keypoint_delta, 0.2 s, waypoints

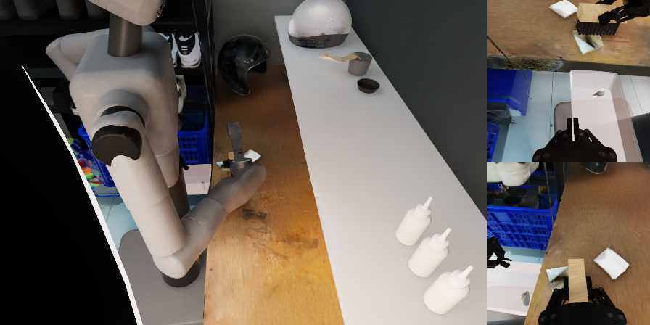R -38 827 865, -15 57 81, 98 0 18, 28. L -230 906 914, 74 66 -8, 3 -15 -99, 3. Camera 873, 0 69 72, 100 0 0

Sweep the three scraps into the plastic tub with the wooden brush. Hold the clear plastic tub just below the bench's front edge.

R466502493533500506479500495 L500500500500500503501499494
